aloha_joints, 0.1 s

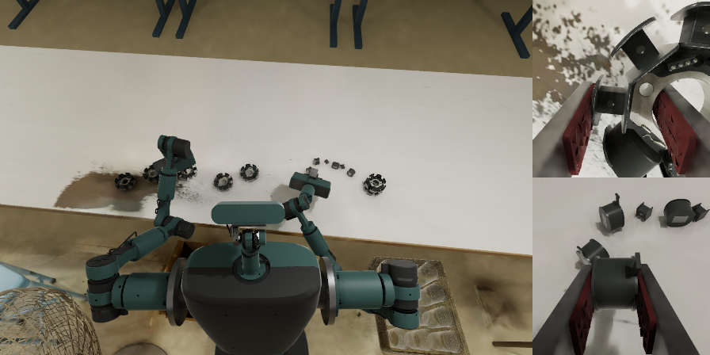R joints 140 -118 55 90 -48 -94 -138, 492 -233 71, 73 -26 -64, -33 -94 0, 20. L joints -152 -107 104 -91 12 126 -42, 515 334 59, 12 5 -99, 48 -88 1, 30. Camera -111 -43 1155, 48 1 -88, -1 -100 -1
[-2.649, -1.867, 1.809, -1.582, 0.207, 2.205, -0.734, 0.34, 2.438, -2.068, 0.965, 1.576, -0.845, -1.649, -2.400, 0.23]

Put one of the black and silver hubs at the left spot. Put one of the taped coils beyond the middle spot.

[-2.583, -1.795, 1.914, -1.722, 0.068, 2.222, -0.397, 0.00, 2.427, -2.117, 0.916, 1.544, -0.830, -1.647, -2.406, 0.00]
